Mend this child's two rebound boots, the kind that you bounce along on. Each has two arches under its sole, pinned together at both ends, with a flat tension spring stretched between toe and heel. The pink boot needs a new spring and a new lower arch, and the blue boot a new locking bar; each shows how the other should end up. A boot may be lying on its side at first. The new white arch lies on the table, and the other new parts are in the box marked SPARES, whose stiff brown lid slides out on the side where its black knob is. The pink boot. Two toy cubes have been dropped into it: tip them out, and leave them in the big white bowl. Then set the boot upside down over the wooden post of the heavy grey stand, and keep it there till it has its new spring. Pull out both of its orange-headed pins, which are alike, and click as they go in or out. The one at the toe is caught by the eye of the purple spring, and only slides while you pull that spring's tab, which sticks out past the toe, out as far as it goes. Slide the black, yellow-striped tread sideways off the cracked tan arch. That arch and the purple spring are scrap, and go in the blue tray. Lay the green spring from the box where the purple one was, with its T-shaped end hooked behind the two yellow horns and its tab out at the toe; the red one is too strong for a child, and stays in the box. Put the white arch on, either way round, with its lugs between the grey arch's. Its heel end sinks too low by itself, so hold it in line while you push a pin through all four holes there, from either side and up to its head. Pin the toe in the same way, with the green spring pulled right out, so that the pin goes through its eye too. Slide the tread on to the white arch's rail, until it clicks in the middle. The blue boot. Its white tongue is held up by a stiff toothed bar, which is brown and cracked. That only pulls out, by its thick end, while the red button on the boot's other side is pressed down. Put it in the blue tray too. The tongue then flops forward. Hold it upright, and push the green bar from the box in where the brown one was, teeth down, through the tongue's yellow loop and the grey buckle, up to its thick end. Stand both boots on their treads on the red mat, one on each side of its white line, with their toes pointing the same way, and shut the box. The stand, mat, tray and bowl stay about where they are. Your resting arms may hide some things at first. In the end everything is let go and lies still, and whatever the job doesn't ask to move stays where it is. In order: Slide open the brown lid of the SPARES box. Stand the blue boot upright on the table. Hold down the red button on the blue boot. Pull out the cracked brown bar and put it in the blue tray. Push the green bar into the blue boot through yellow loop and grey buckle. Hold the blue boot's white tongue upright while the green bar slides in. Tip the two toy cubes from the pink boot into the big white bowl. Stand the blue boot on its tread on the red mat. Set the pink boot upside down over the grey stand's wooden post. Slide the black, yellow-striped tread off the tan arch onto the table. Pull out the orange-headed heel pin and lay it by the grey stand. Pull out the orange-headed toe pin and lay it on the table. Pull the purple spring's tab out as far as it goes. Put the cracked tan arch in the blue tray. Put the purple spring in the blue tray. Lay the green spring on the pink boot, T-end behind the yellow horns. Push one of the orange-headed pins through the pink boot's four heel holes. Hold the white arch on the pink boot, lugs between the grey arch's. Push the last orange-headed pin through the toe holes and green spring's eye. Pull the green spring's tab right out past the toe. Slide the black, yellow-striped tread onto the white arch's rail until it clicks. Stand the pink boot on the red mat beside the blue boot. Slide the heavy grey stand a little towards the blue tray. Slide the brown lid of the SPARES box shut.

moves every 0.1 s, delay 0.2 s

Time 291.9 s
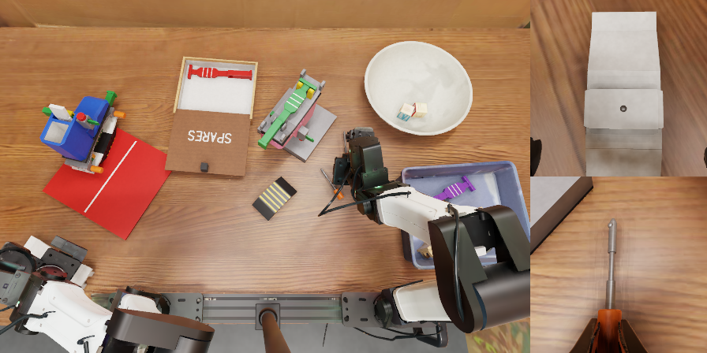C572 R557705326503578563600496500013 L391692265448581527545499589094

R495476512505500502490 L510522497498499495500
R495477514506500502490 L510521497499499495500
R495478515506500503490 L508520498499499496500
R495478515506500503490 L508521498499499496500
